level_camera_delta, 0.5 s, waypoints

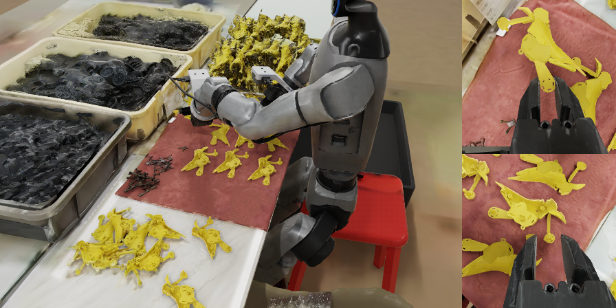R 72 652 1027, -66 72 -21, -31 0 95, 27. L -82 649 1001, -20 78 60, 96 2 29, 15. Camera 687, 0 60 80, 100 0 0

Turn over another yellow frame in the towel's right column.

R493504501500501500499 L496505494500495500485
